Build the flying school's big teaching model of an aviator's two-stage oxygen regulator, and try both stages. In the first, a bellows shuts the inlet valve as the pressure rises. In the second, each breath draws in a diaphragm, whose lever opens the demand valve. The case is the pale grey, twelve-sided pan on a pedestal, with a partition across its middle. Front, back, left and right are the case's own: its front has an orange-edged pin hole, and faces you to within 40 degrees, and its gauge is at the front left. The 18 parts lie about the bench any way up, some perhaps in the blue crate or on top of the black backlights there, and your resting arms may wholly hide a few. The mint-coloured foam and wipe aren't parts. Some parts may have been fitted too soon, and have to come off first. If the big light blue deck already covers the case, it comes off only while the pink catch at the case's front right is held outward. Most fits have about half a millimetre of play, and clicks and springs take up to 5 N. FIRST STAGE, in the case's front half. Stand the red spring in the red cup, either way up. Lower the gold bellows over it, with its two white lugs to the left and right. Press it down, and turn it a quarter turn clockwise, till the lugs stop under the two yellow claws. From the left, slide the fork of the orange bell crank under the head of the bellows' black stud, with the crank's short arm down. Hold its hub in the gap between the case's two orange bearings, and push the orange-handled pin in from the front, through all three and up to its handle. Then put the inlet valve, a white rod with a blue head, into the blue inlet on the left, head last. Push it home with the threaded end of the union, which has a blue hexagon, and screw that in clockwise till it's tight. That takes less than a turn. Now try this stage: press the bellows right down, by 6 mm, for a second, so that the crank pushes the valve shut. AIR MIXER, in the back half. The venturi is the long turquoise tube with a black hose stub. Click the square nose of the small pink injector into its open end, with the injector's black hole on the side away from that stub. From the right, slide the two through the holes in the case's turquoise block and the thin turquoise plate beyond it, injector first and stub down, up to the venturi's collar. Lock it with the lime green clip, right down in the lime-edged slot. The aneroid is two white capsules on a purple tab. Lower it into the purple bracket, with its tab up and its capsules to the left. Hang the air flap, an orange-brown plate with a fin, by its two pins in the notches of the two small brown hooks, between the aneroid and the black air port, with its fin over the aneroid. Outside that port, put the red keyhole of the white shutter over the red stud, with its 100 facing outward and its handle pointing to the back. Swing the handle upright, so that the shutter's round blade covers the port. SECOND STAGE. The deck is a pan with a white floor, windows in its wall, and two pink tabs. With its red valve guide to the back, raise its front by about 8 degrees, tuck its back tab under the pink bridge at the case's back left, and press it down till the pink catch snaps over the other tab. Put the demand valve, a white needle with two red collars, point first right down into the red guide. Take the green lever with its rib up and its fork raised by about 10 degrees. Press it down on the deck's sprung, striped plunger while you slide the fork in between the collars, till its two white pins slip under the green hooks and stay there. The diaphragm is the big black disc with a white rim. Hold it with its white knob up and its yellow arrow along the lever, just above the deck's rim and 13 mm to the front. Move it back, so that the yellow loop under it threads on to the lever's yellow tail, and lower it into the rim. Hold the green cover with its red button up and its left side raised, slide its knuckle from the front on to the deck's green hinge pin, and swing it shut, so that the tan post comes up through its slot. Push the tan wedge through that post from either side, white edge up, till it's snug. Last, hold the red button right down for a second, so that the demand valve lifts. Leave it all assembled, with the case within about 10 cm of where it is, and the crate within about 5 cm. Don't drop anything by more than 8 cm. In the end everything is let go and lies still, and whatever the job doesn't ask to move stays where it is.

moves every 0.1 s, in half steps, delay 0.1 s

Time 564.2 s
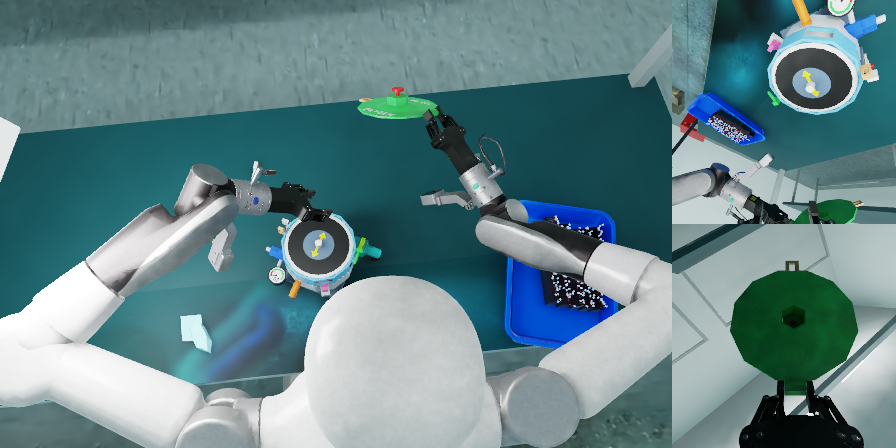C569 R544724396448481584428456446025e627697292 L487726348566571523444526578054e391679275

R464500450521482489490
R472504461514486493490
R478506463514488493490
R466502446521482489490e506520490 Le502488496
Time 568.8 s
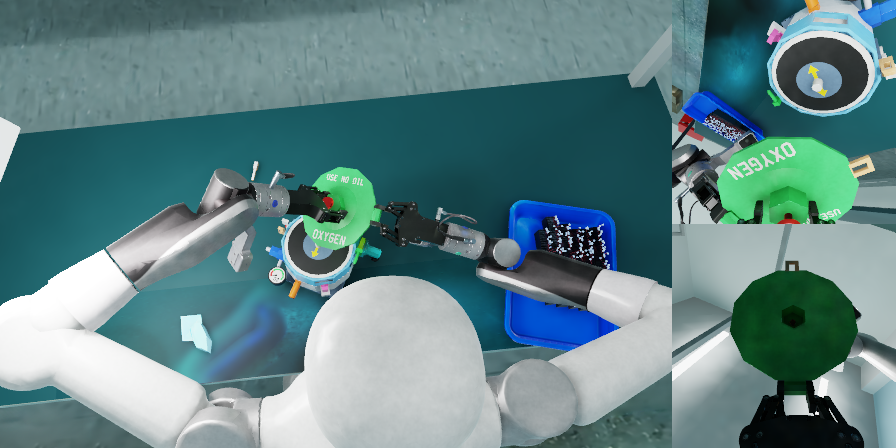C569 R514724340406472520473527408025e631706285 L494733350566571524444526578048e395676280

L500500500500500500460
L500500500500500500460
L500500500500500500460
hold
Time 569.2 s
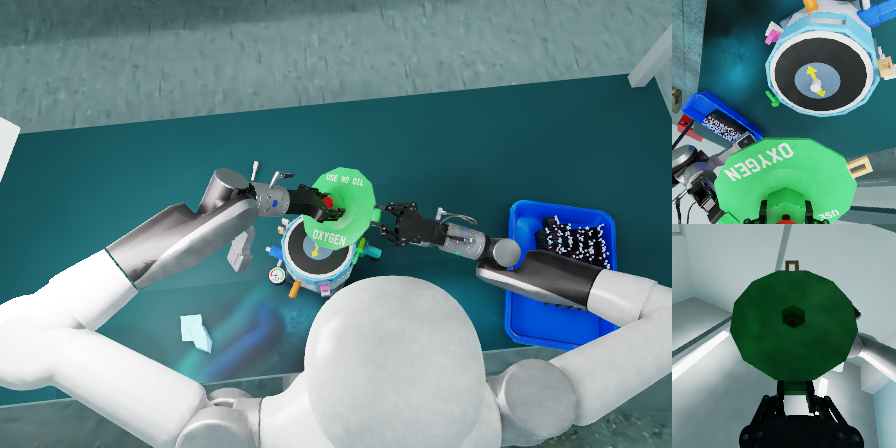C569 R514725340406472520473527408025e631706285 L494733350566571524444526578042e395676280

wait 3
R500500500500500500514
R500500500500500500511
R500500500500500500509
hold
hold
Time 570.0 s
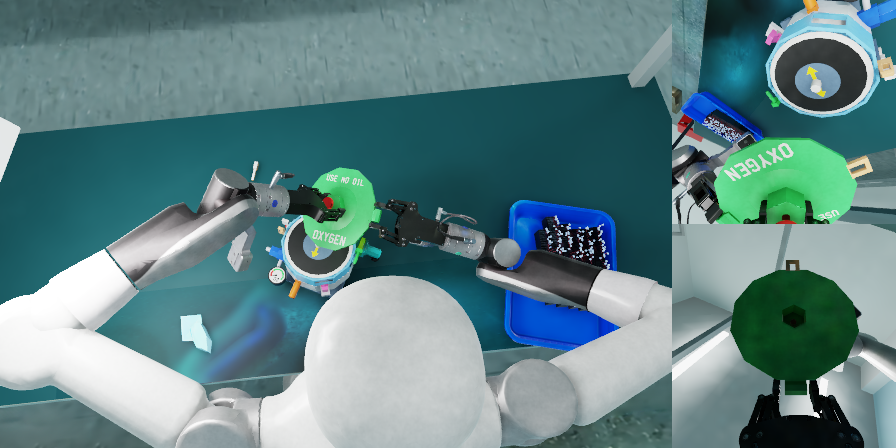C569 R514724340406472520473527408034e631706284 L494733350566571524444526578042e395676280

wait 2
R516504497
R530508493
R534512496
R520510501
R516508501
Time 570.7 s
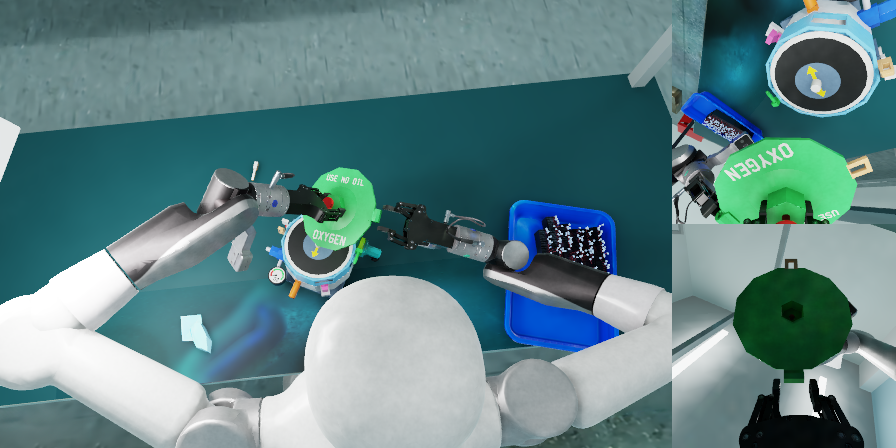C569 R518725338406472519473527408034e633705281 L494733350566571524444526578042e395676280

R518508497
R520510499
R518510499
R516508499
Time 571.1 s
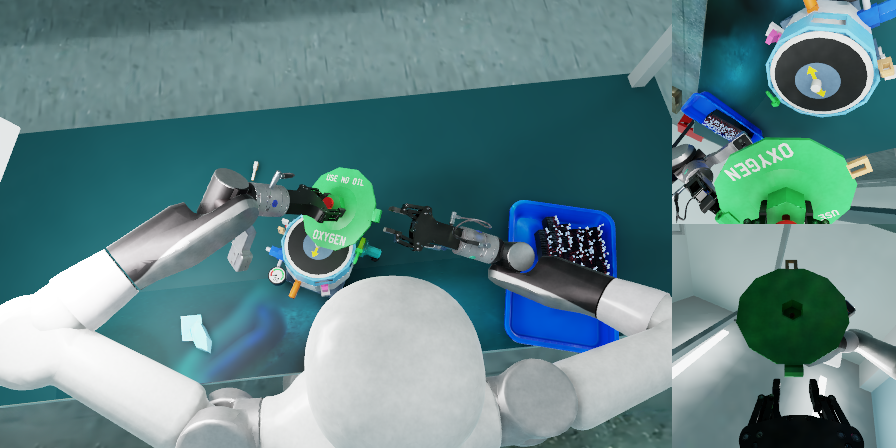C569 R521726338406472519473527408034e634705279 L494733350566571524444526578042e395676280

R516508499
R516508499
R510506500e505508488
R504504502e502508492
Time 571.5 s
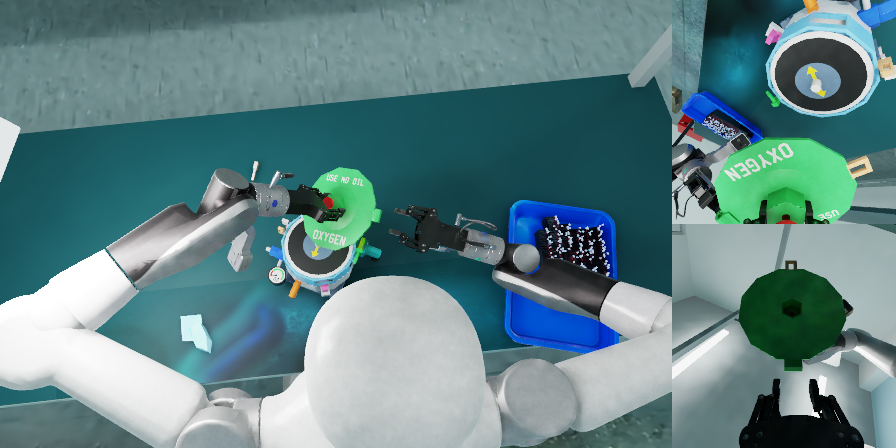C569 R524727337406472519473527408034e634705277 L494733350566571524444526578042e395676280

R502506502
R502504500
hold
hold
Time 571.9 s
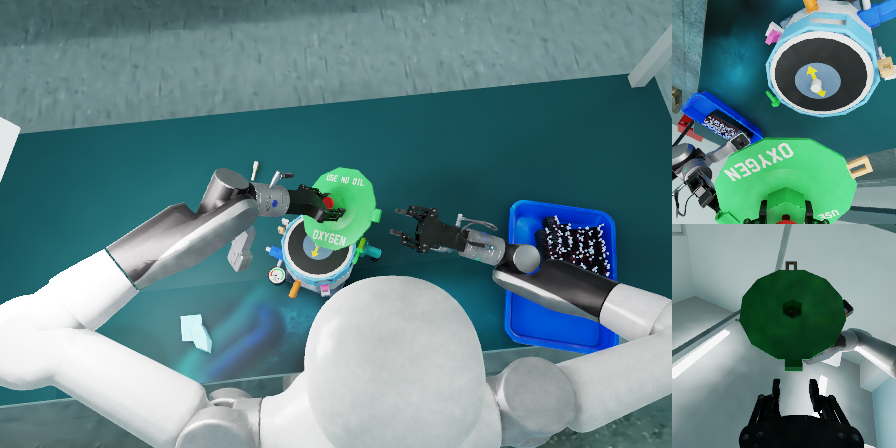C569 R524727337406472520473526408034e635706277 L494733350566571524444526578042e395675280

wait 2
R498510508490504500500 L496508494500500508490
R493520514480506499500 L491516488499500516490
R491524514474506501500 L487524475499500524490
R489526514472506501500 L483532471501500532490
R485530517468506501500 L483536469500502534490
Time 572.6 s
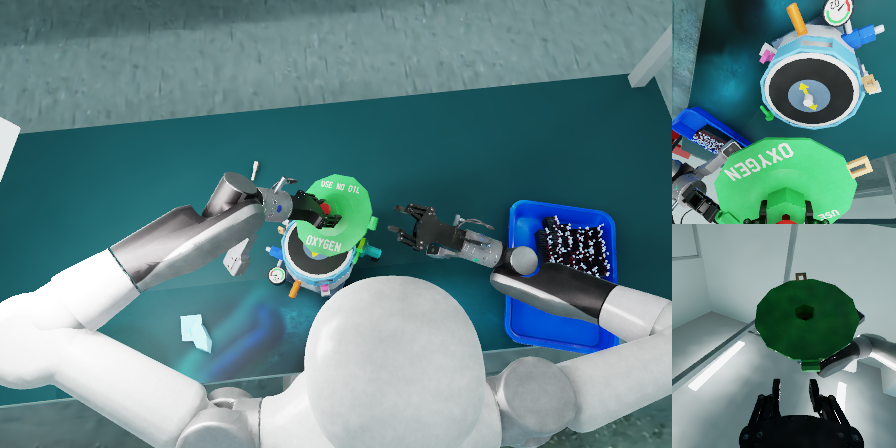C569 R523731341407476528468513406034e635706277 L491737347555579525440518578042e396673280

R485534519464508500500 L482536467498502536490
R483536519462508498500 L480536467498500536490
R483534519462508498500 L482536467500500536490
R485532519462508500500 L480538467500502536490
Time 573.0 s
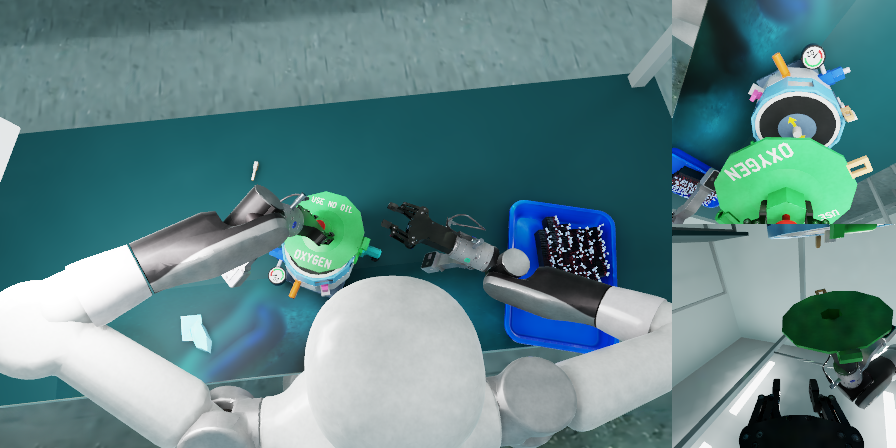C569 R521738346409486539462488408034e634707278 L487744341533591525437502577042e402666283

R483532519462508500500 L480538467500502536490
R483532519464508500500 L479540469498500536490
R483530519464508500500 L479544471498502536490e575450524
R483530521464508500500 L487554485501502526490
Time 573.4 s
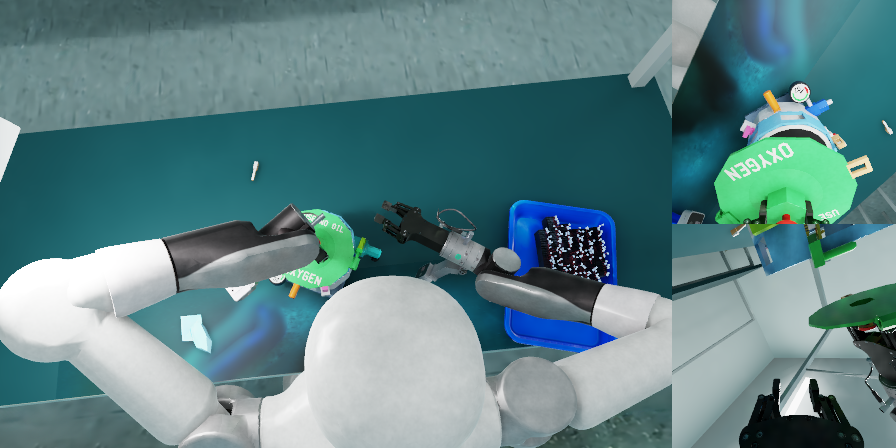C569 R518746351412498548456463418034e633707280 L483752334509597524438487577042e412658287

R481528521464506500500 L494564500501500516490
R481530521464506498500 L498564504498500508490
R483528523466508498500e491512518 L502556508e506540538
R485528523466508500500e489512518 L500530506e493534524
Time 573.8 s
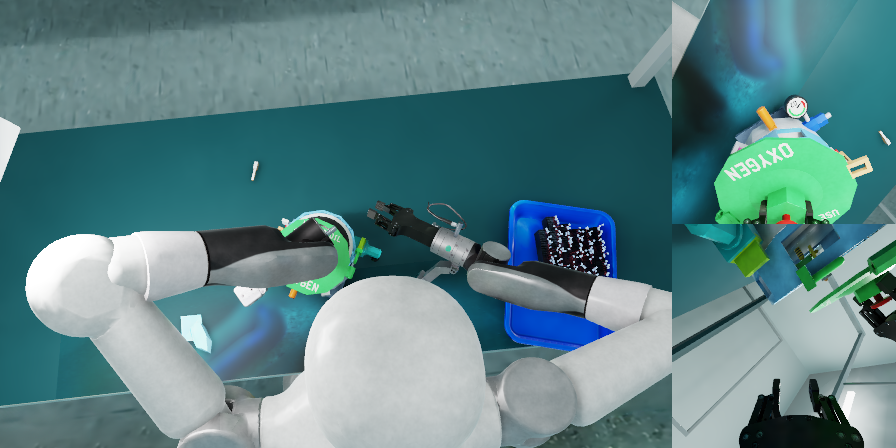C569 R515753355415513552451442435034e631707284 L482763335499597525440480578042e421657293

R485536521462510500500 L502512498
R485534523464508498500
R485524521470506499500
R489514516480506499500
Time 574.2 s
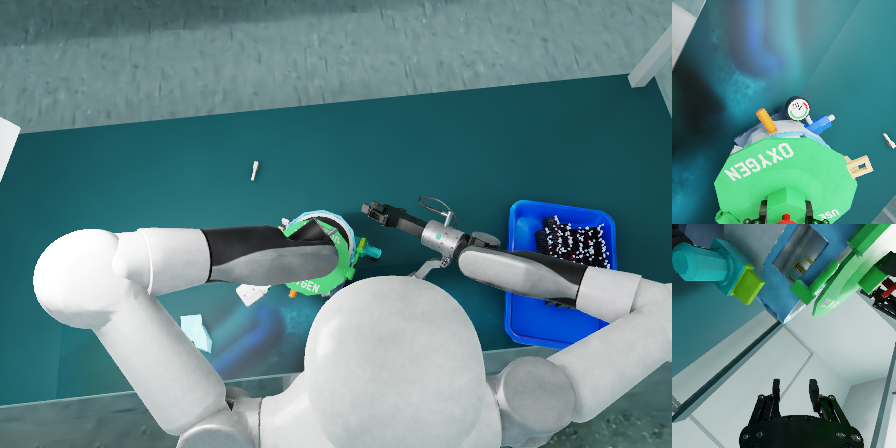C569 R513761360419528552447427457034e629709289 L482766335499597524440480578042e421660296

R489512512484504499500
R491514512484504499500
R493510512486502499500
R494508508490502500500 Le492510502
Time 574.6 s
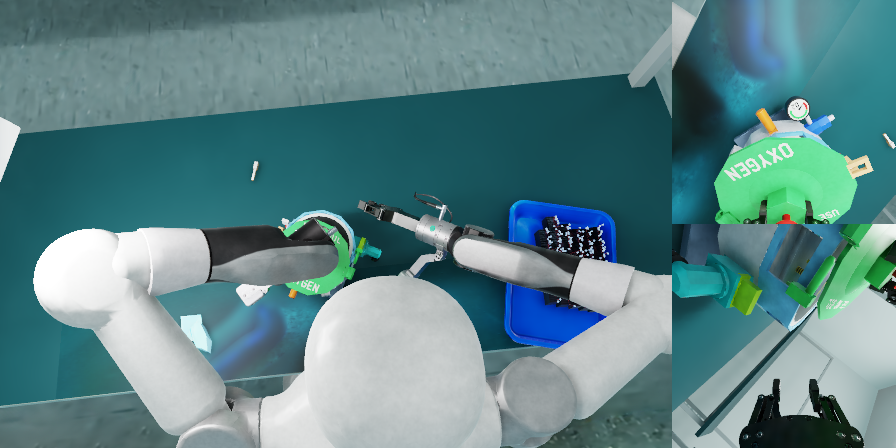C569 R511764362421535550446422469034e627709292 L482766335499597524440480578042e421660296

R496506510492502500500 Le492510502
R494508510490502500500
R495510512488504499500
R494508508490504500500
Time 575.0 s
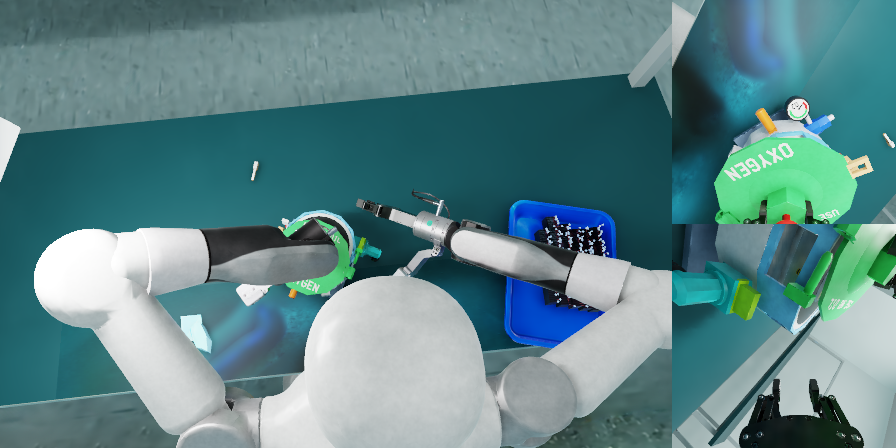C569 R510766364422539548445420476034e625709294 L482766335499597524440480578042e420661296

R496504506
hold
hold
hold
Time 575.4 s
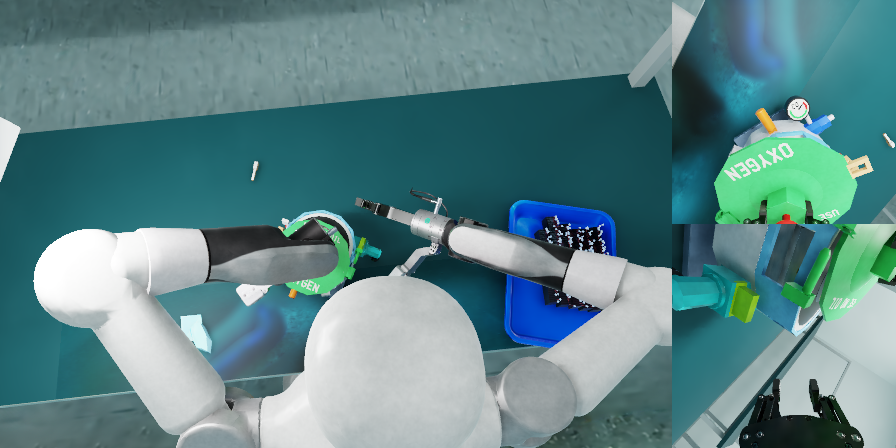C569 R510767364423541548444419479034e624709295 L482766335499597524440480578042e420662296

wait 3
L502502504
L504504510
L504504508
L506502506
L508502510500502498490
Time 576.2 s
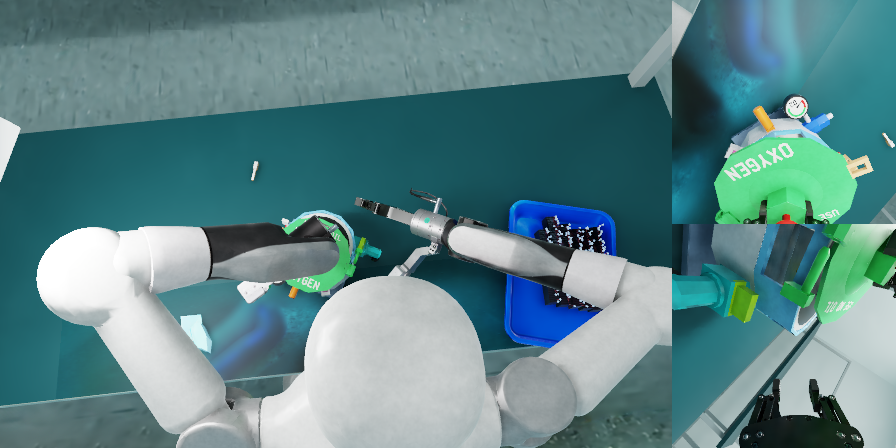C569 R510767365423541548444419479034e624709295 L482767336499597524440480577042e420662297

L506502508
L504502506
L506500510
L506500508
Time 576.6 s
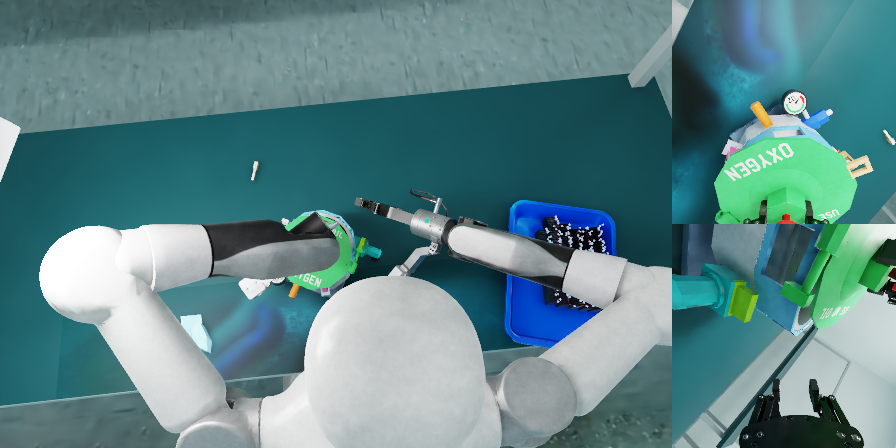C569 R510767365423541548444419479034e624709295 L483767338500597524440481578042e421663298

L506500510
L505500512
L506500508
L506500508
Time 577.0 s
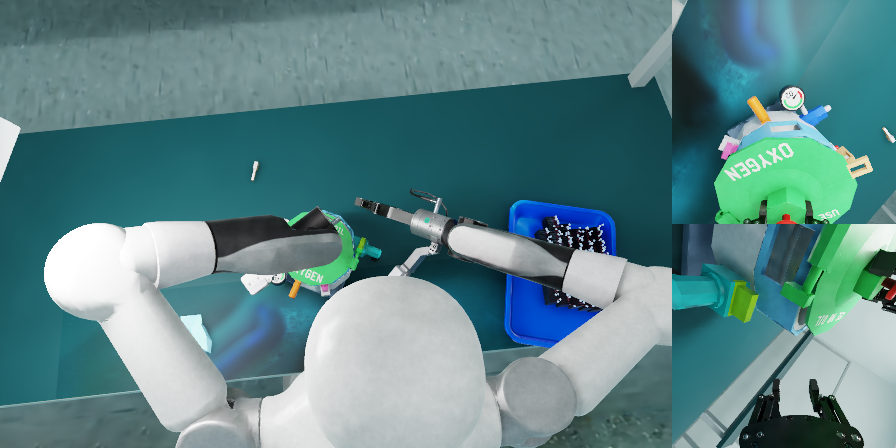C569 R510767365423541548444419479034e624709295 L484767340500597524440481578042e422664299

L505500512
L506500508
L506500508
L506500510
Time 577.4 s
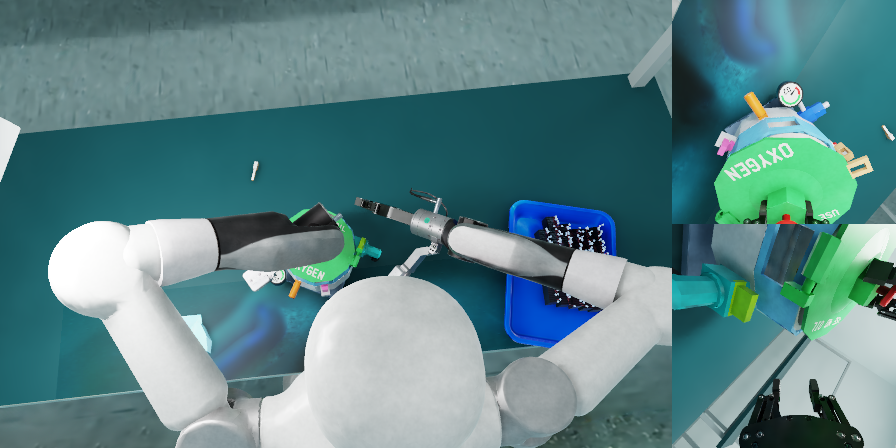C569 R510767365423541548444419479034e624709295 L485767342500597524440481578042e423664300

L506500510
L506500508e514492501
L504500504e512490501
hold
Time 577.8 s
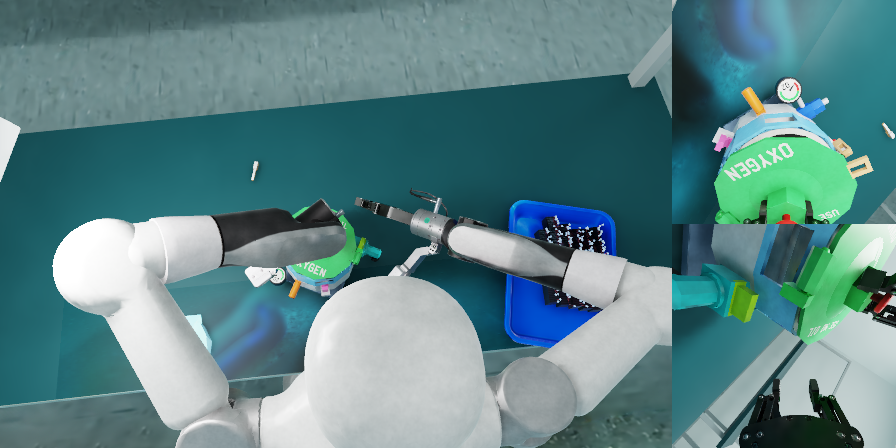C569 R510767365423541548444419479034e624709295 L486767344500597524440481578042e424664300

hold
hold
L498504500496500494490
L496510498495500488490
L494514498493498484490
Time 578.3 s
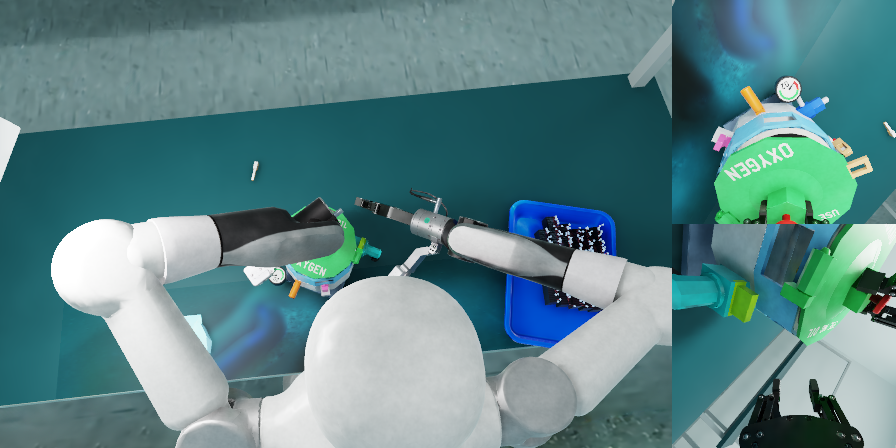C569 R510767365423541548444419479034e624709295 L486767344503597523440483578042e423664300

L496514500493500484490
L498510500494500490490
L498510500496498490490
L498512500495498486490
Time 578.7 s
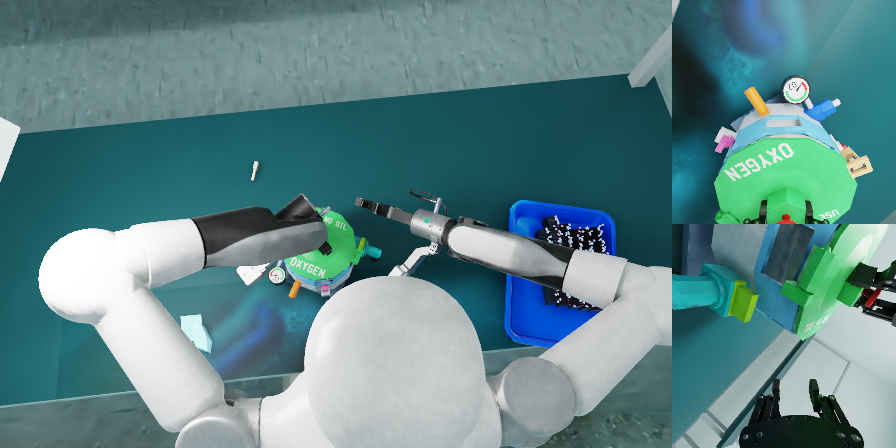C569 R510767365423541548444419479034e624709295 L485770344512597519439492579042e416669299

L498508498494498490490
L498506500496500492490
L500508500496500490490
L500506500496498492490
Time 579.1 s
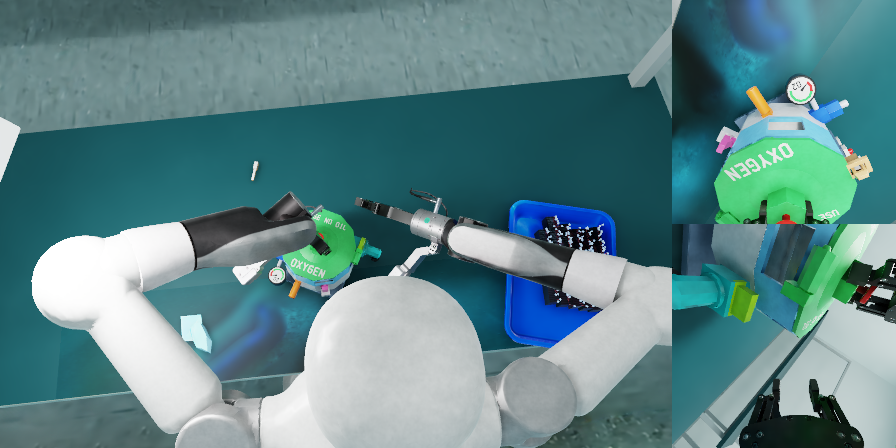C569 R510767365423541548444419479034e624709295 L484771344519597516439499579042e413672298

hold
hold
hold
L500502500500500500514
L500502500500500500514
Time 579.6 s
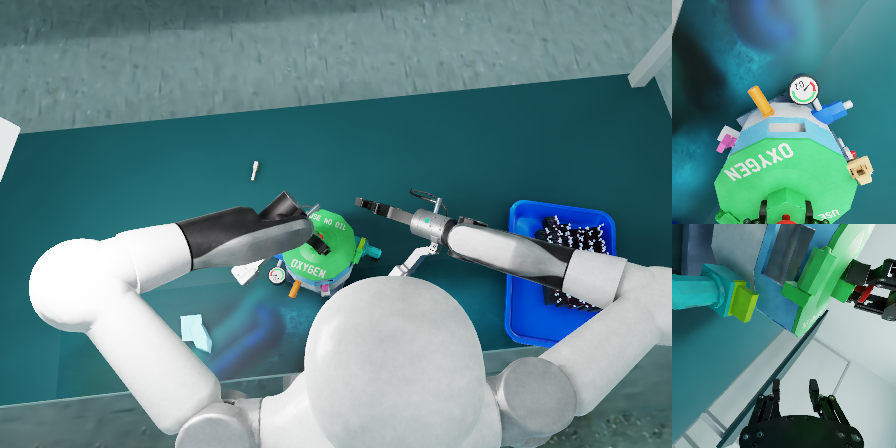C569 R510767365423541548444419479034e624709295 L484772344521596515438501579042e411673297

L500502500500500500512
hold
hold
hold
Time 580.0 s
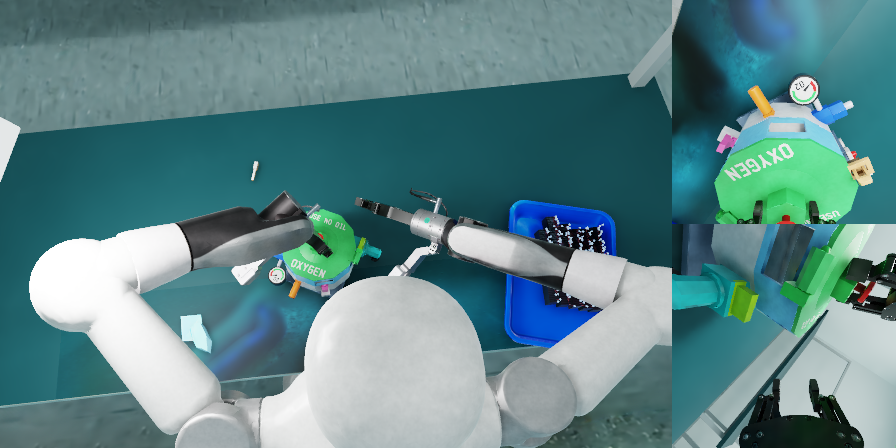C569 R510767365423541548444419479034e624709295 L484772344521596515438501578055e411673297

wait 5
L496480496
L490460492
L490436496500498498500
L492424500498498494500
L491448512495490484467
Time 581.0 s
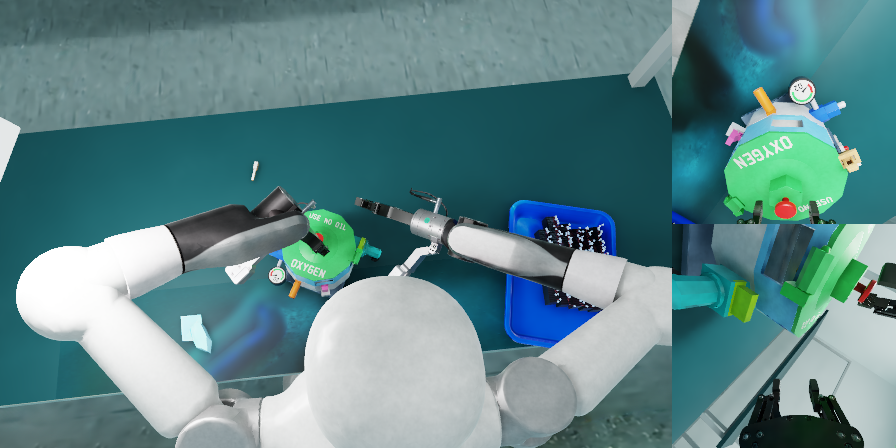C569 R510767365423541548444419479034e624709295 L483763343522597514438502578055e408670293

L487478523489482473467e469508475
L483496523485478469478e469520481
L479498525485478471495
L481500523485478469500
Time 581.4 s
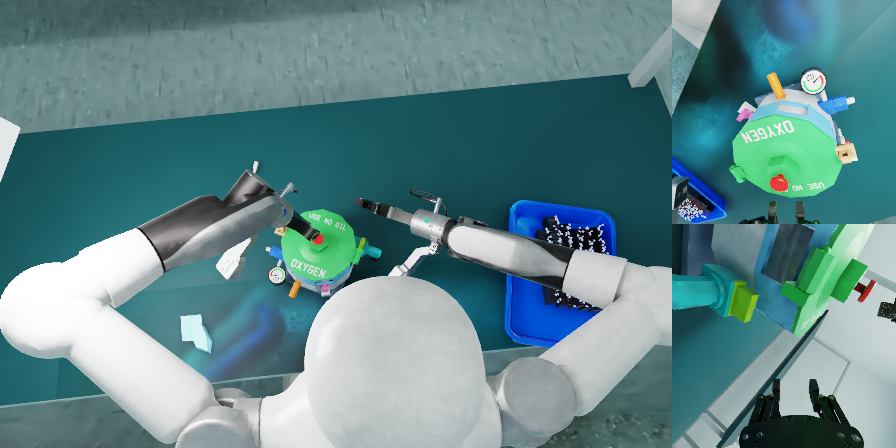C569 R510767365423541548444419479034e624709295 L481758347538592510431521570023e403672289

L481502525485478471500
L481502523485480471500
L483502521485480469500
L481502523485478469500
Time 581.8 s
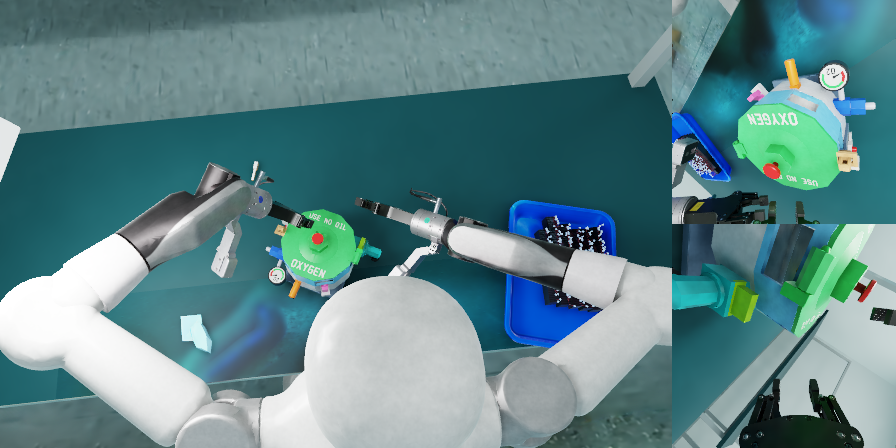C569 R510767365423541548444419479034e624709295 L478758351554584508429540558023e398678286

L481502523483478471500
L481502523483476471500
L483502523485476473500
L481504521485476473500
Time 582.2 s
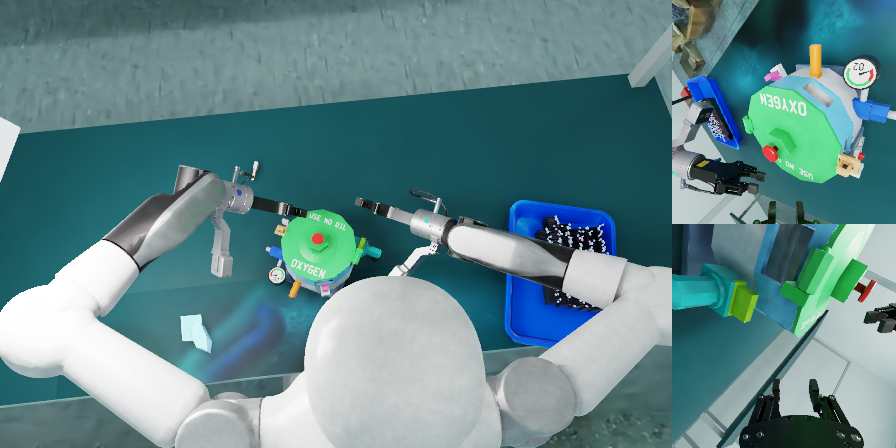C569 R510767365423541548444419479034e624709295 L475757356571569510433563539023e395684284

L481502521485476473500
L479504523483476473500
L481502523483476473500
L481504523483474475500
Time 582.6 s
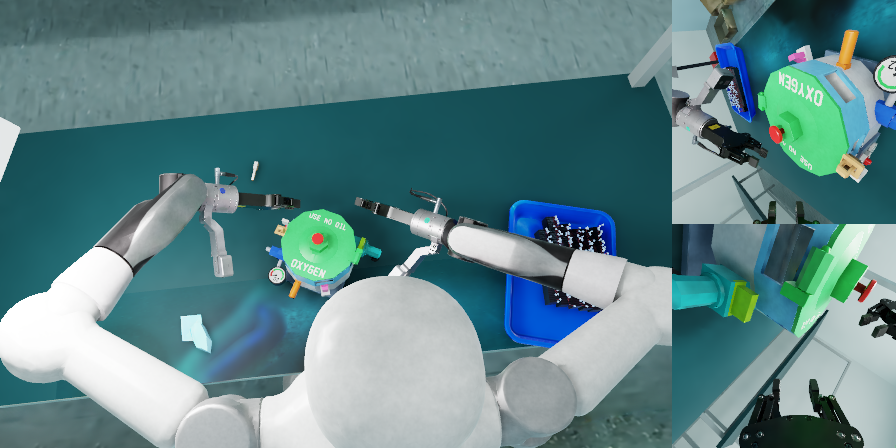C569 R510767365423541548444419479034e624709295 L471757361582555517443579520023e393689283

L481504523485474477500
L481504521485474477500
L481504521483474477500
L479506521483474479500
